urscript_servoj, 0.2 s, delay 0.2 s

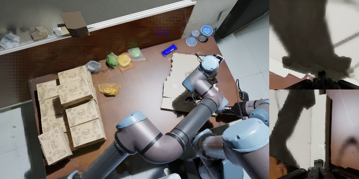R joints 16 -93 141 -110 -68 125, 281 -447 36, 24 53 -82, -34 -74 -58, 0. L joints 25 -29 47 -131 -98 20, 491 -498 37, 4 -40 -91, 100 9 0, 0. Camera 215 66 1146, 28 -9 -95, -30 -96 0
servoj([0.2708, -1.6265, 2.4605, -1.9199, -1.1863, 2.1885]) # right
rq_move(255) # right
servoj([0.4414, -0.4975, 0.8286, -2.2864, -1.7048, 0.3436]) # left
rq_move(255) # left

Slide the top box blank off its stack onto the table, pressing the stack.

servoj([0.4586, -0.5435, 0.9328, -2.3313, -1.7106, 0.3590]) # left
